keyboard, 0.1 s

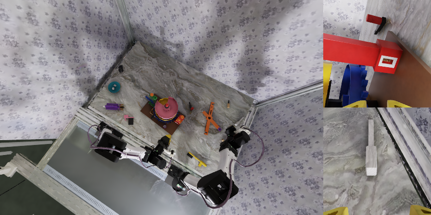R 510 857 37, 62 64 46, 61 -3 -79, 42. L 54 864 -5, 63 22 74, 10 93 -36, 13. Camera 942, 0 97 23, 100 0 0

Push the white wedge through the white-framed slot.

R> x1 L> x1
